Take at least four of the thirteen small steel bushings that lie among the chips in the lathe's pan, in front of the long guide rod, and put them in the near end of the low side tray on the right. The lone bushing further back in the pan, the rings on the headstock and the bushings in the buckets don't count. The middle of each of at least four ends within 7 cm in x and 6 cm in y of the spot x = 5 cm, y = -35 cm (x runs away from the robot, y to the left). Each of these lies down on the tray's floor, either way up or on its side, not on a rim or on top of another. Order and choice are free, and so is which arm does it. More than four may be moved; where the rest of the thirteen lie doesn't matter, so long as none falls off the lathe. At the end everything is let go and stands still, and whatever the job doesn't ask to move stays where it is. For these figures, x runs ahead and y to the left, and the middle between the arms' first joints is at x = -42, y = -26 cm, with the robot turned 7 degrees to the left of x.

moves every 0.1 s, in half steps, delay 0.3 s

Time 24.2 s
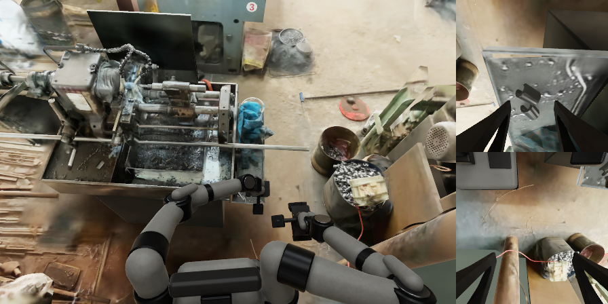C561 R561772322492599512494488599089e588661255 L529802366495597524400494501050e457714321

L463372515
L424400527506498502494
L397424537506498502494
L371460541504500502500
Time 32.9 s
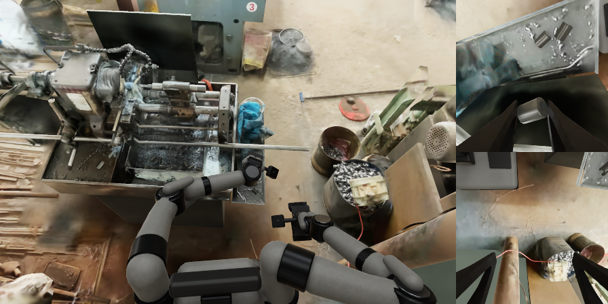C561 R561772322492599512494488599089e588661255 L520786381493598520468517407034e456712322

L512566497500494496490
L512552499
L508536501
L504528498
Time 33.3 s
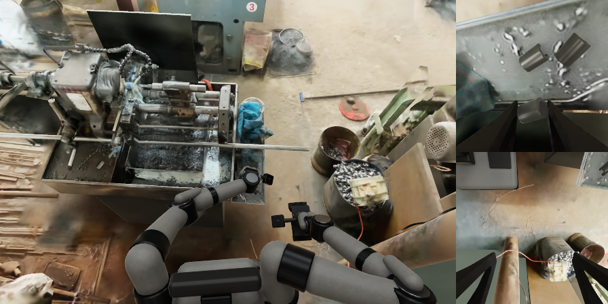C561 R561772322492599512494488599089e588661255 L518807381492598518477516404034e463723318

L504514500
L504504500
hold
hold
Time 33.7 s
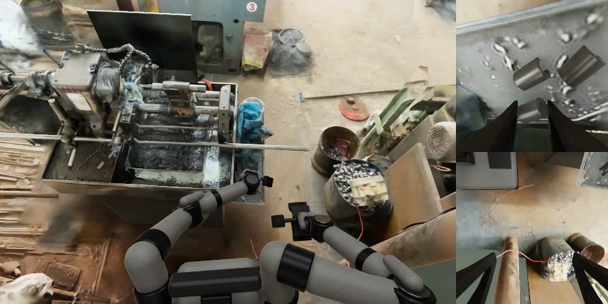C561 R561772322492599512494488599089e588661255 L519812381493598518477516404034e466725317

hold
L500502502500500498519
L502500502500500498519
L500500502500500500517
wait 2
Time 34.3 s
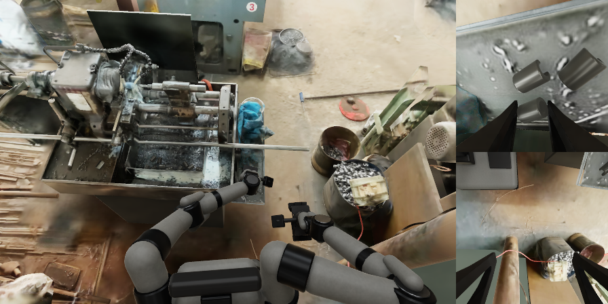C561 R561772322492599512494488599089e588661255 L519812381493598518477516404048e466725317

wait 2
L492498499
L482494501
L486478503
L484472503
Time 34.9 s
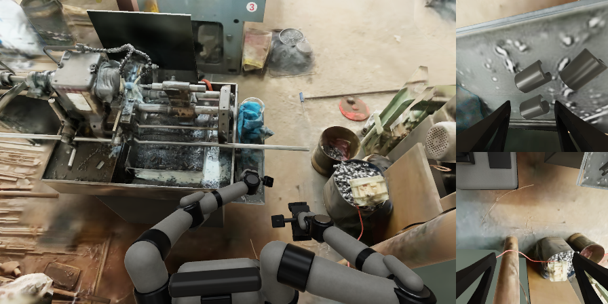C561 R561772322492599512494488599089e588661255 L520811381494598519476517404050e465725317

L500444502
L510426499
L512398501500498502500
L508380501
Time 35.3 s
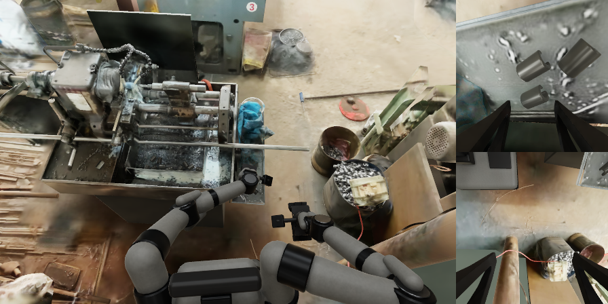C561 R561772322492599512494488599089e588661255 L519806380494598518477516404050e462723319

L494368504500496502500
L482368503498496502500
L449390508498492504480
L425410515498492504480
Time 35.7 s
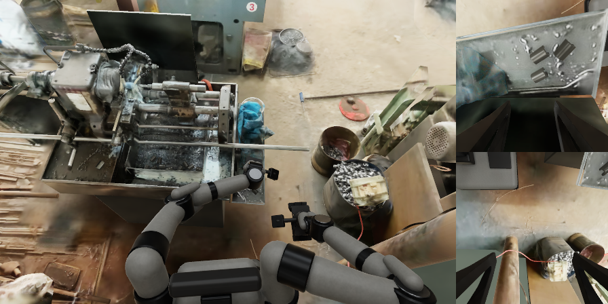C561 R561772322492599512494488599089e588661255 L522783380495598517478515404050e457713322

L387452516494490504490
L362478520494488504500
L352500520492488503500e405466481
L353508516492488503500e412468476
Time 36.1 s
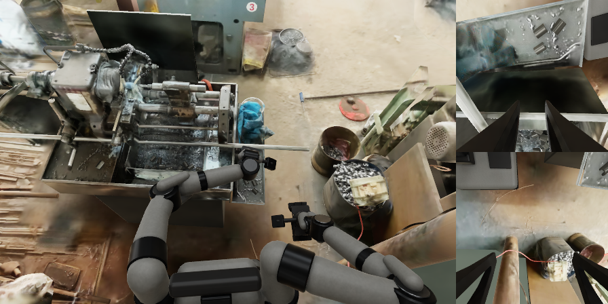C561 R561772322492599512494488599089e588661255 L511765381494599515481513403029e446701323

L356502522496490504500
L360506518494492502500
L358508518494490502500
L359510516494490502500
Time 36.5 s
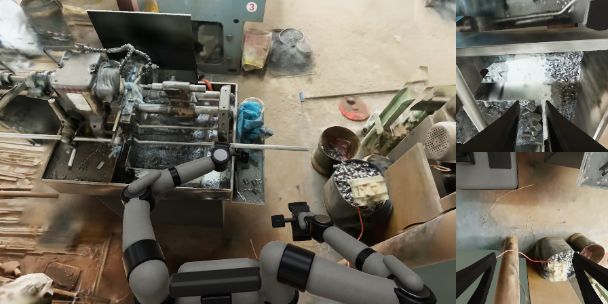C561 R561772322492599512494488599089e588661255 L482767385491599508488507401030e429696319

L361516514492490501500
L357516514492488501500
L359522512494488502500
L365530508494490502500
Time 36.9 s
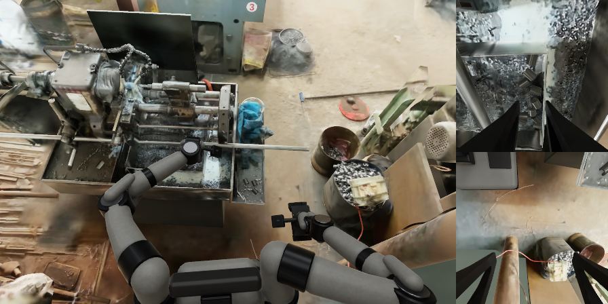C561 R561772322492599512494488599089e588661255 L456767389490599504492503400030e417694314

L395544505494494502500
L422550502
L458548503
L484546503
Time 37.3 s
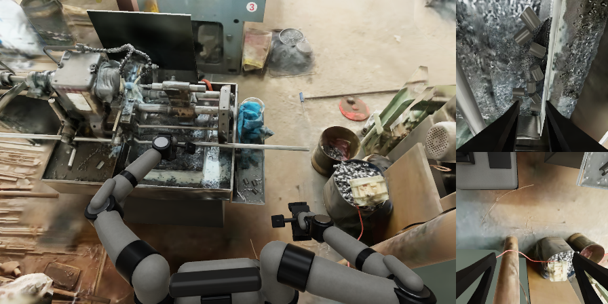C561 R561772322492599512494488599089e588661255 L430773392489599499498499400030e411696310

L500530504
L506518502
L500506504
L498500504
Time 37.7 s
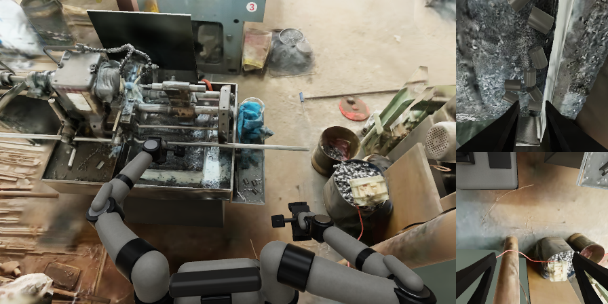C561 R561772322492599512494488599089e588661255 L424782392488599498499498400030e410699310

hold
hold
hold
L498514502
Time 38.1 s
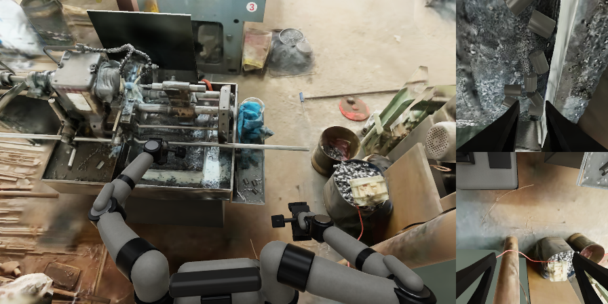C561 R561772322492599512494488599089e588661255 L424782393489599498499498400030e411701310

L498528504
L498548500
L500558500
L500550500
L502538502
L502526504
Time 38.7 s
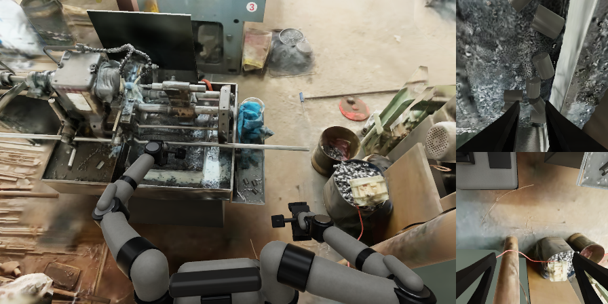C561 R561772322492599512494488599089e588661255 L423790394488599499499499400030e413704311

L502522504
L502516500
L502510498
L500504500500500500470
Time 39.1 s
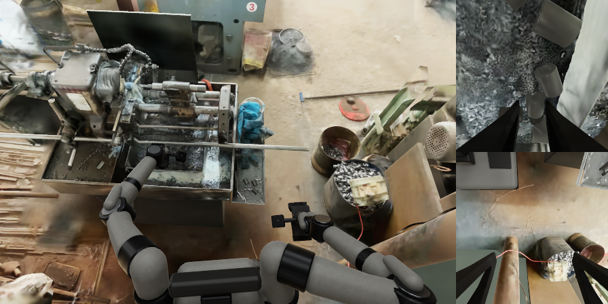C561 R561772322492599512494488599089e588661255 L422796394488599499499499400030e416708313

L500500502500500500470
L500500500500500500480
L500500500500500500480
L500500500500500500480
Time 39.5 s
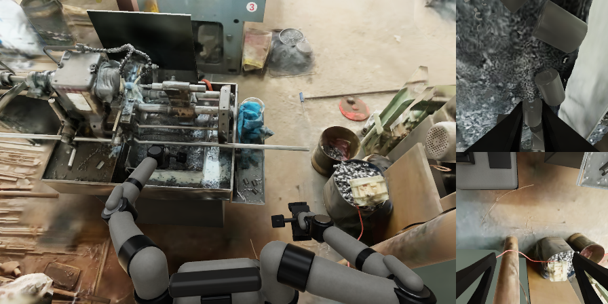C561 R561772322492599512494488599089e588661255 L423797394489599499499498400020e416709313

L492494499
L486488499
L492476499
L494468498
L506448496
L510434497
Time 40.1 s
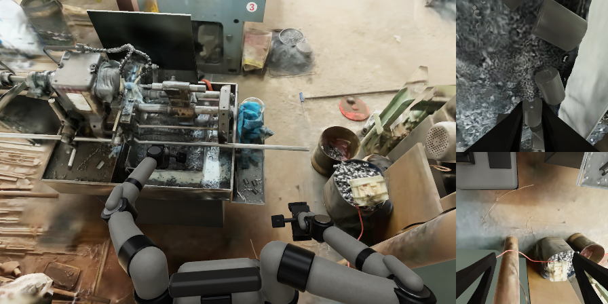C561 R561772322492599512494488599089e588661255 L422797394489599499498498400020e415708312

L508436499
L504446498
L500472494
L500490496
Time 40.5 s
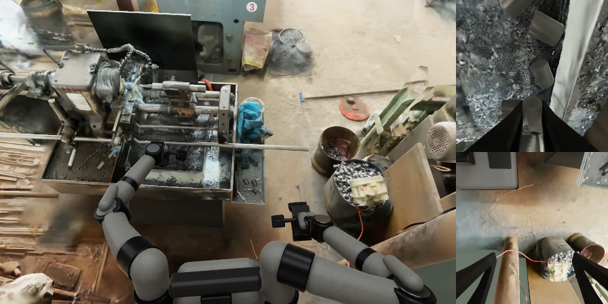C561 R561772322492599512494488599089e588661255 L424787393489599499498499400020e413704311

L498498496
L498498496
L498498496
L498498496
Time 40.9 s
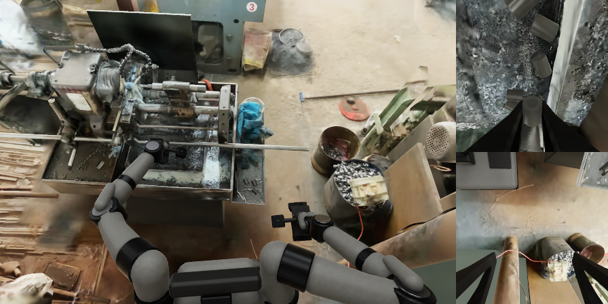C561 R561772322492599512494488599089e588661255 L425784393489599499498499400020e411701310

L498496498
L500496500
hold
hold
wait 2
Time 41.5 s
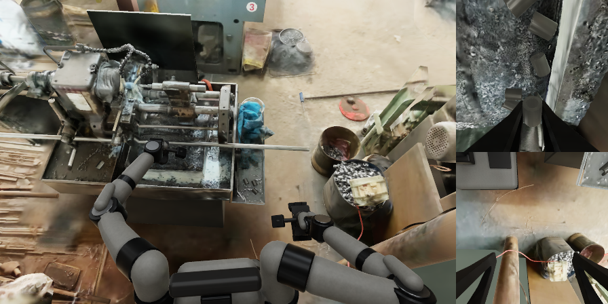C561 R561772322492599512494488599089e588661255 L424783393489599499499499400020e411701310

hold
L510486497
L520474495
L549454491
L569444487
L600450479502504498490
L616462476
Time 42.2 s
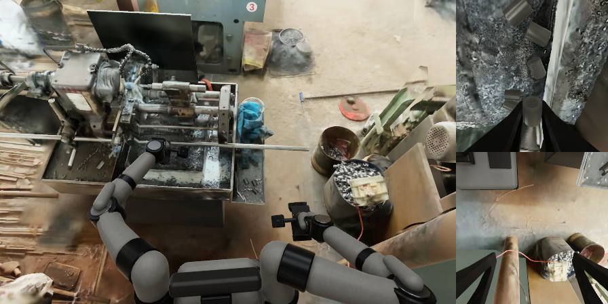C561 R561772322492599512494488599089e588661255 L428780391489599498499498400020e411699310

L631478469502506498490
L637484470504506496490
L635484470504504496490
L632484471
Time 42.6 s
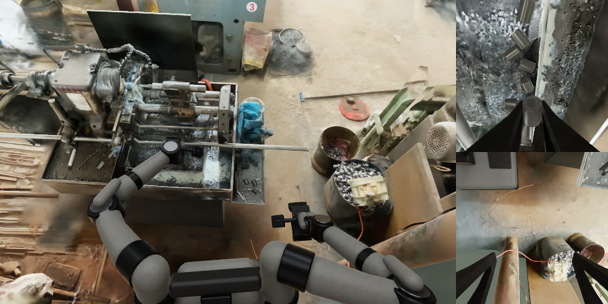C561 R561772322492599512494488599089e588661255 L449771386489599499498499400020e414695312

L636482472502506496490
L639482470502508496490
L637482468504506498490e582492530
L637484468504504498490e590490529
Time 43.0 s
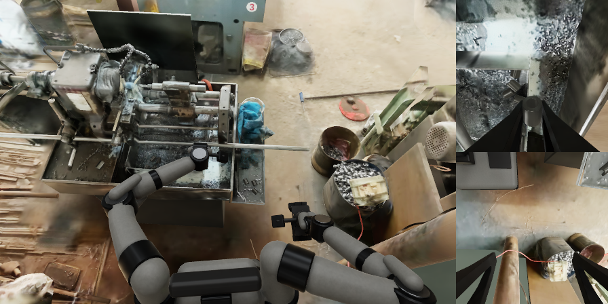C561 R561772322492599512494488599089e588661255 L475768379491600501497501400020e425695317

L634490475506504496490
L628502475506504496490
L606536475
L587560482
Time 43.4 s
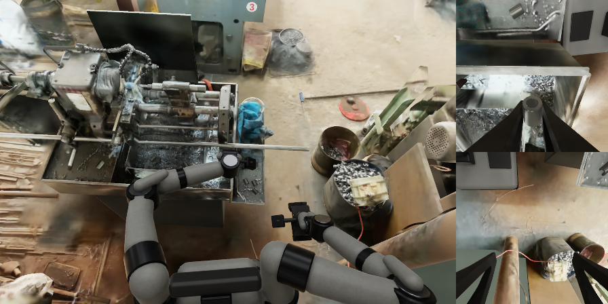C561 R561772322492599512494488599089e588661255 L502765372493600503495502400020e441696322

L553600488500502498490
L528622496
L508634497
L502630498500502498490
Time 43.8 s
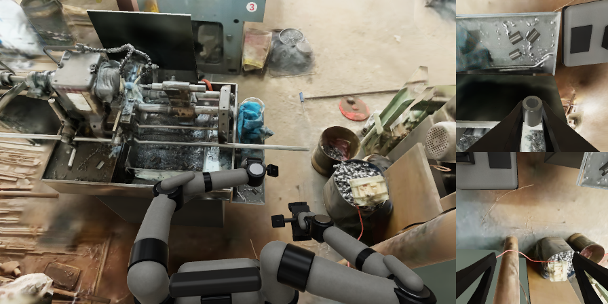C561 R561772322492599512494488599089e588661255 L520775368494600505493505400020e455704323

L504604498
L506584496
L508562499
L510548499
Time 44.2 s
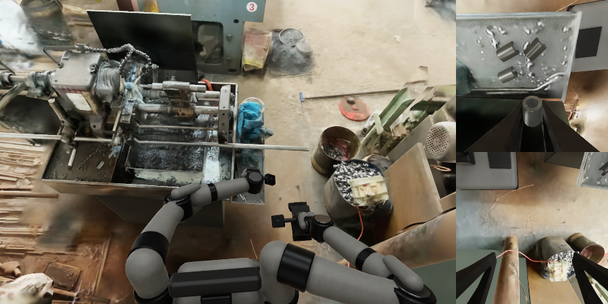C561 R561772322492599512494488599089e588661255 L518800369493600505493504400020e460717320

L510532501
L508522501
L508512503
L506506502
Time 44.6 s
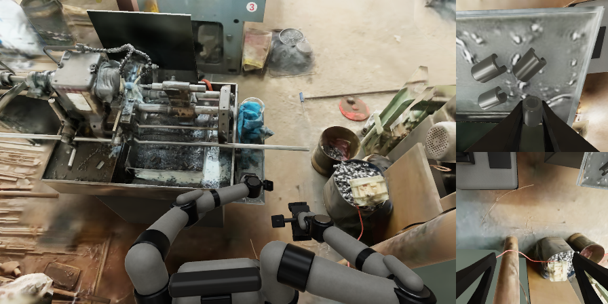C561 R561772322492599512494488599089e588661255 L518811368493600505492504400020e463723318

L506502504
L506500504
L504500504
L504502504
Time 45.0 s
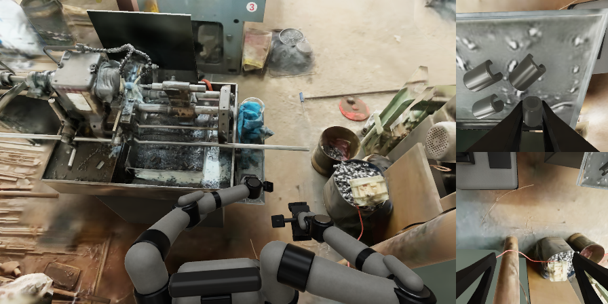C561 R561772322492599512494488599089e588661255 L518812368493600505492504400020e464724317

L504502502
hold
hold
hold
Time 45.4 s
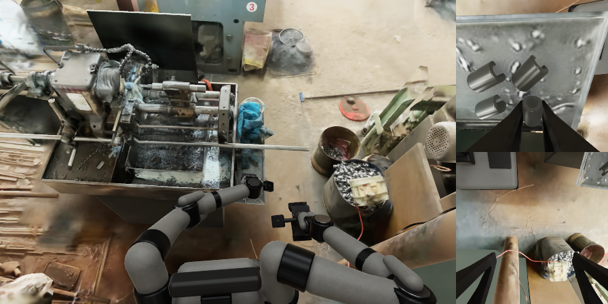C561 R561772322492599512494488599089e588661255 L519812369494600505492505400020e464724317

hold
hold
L500500500500500500519
L500500500500500500519
L500500500500500500516
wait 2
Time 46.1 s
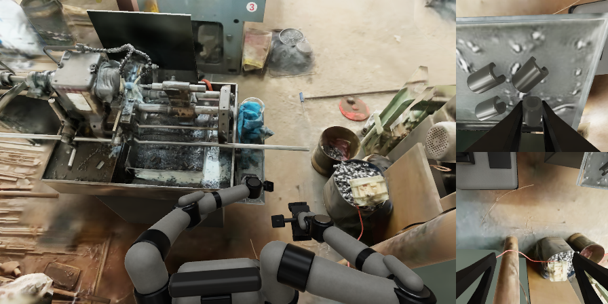C561 R561772322492599512494488599089e588661255 L519812369494600505492505400035e464724317

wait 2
L490496499
L482494501
L486478501
L486468501
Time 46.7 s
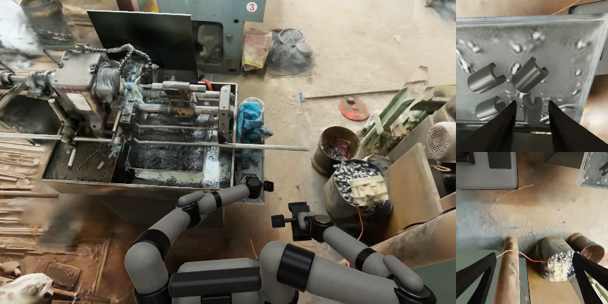C561 R561772322492599512494488599089e588661255 L519812369494600505492505400037e463724318

L502440498
L510422495
L508400497
L500388494
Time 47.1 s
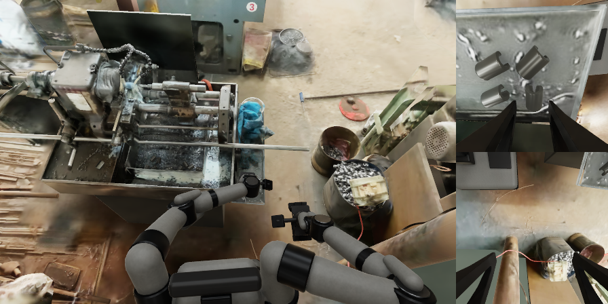C561 R561772322492599512494488599089e588661255 L518806369495600505493505400037e460721319

L492414495
L486444499
L490474497
L492492495
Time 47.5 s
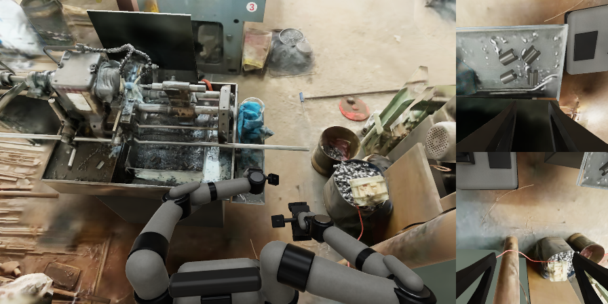C561 R561772322492599512494488599089e588661255 L521785368496600507491507401037e457712322

L494498496
L494500496
L494500494
L494500494
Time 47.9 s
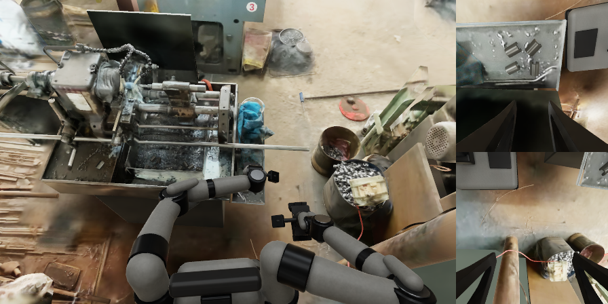C561 R561772322492599512494488599089e588661255 L520783368495600507492506401037e456709323

L496498498
L498500498
hold
hold
hold
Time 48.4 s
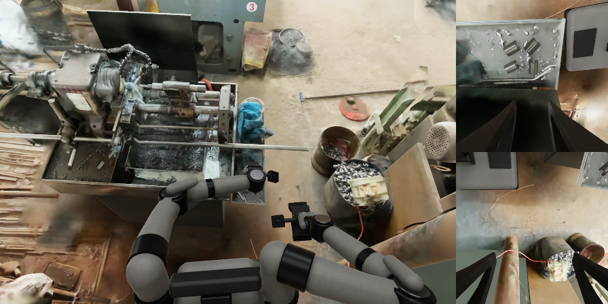C561 R561772322492599512494488599089e588661255 L520783368495600506492505400037e456709323

hold
hold
hold
hold
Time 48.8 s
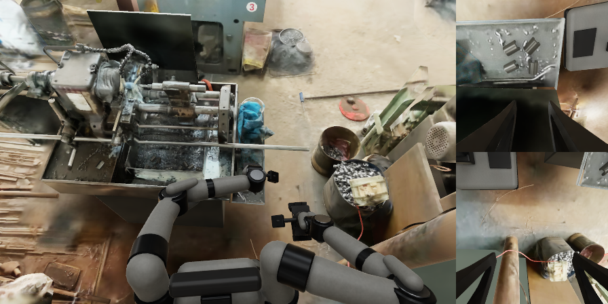C561 R561772322492599512494488599089e588661255 L520783367495600506492505400037e456709323

hold
hold
hold
hold
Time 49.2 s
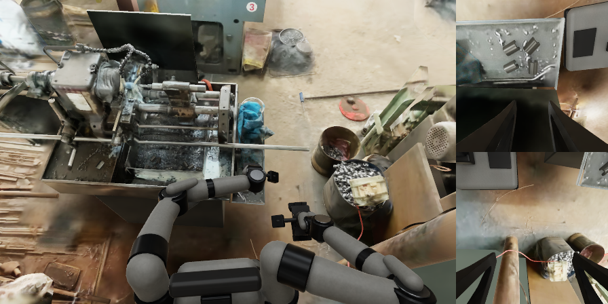C561 R561772322492599512494488599089e588661255 L520783367495600506492505400037e456709323

hold
hold
hold
hold
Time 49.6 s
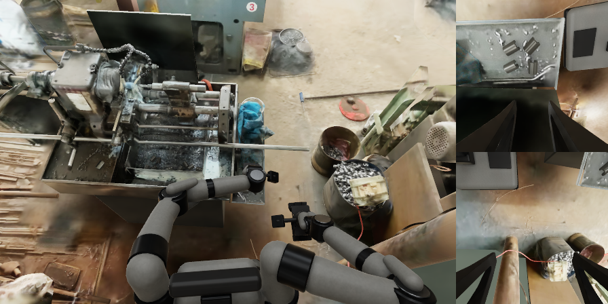C561 R561772322492599512494488599089e588661255 L520783367495600506492505400037e456709323

done
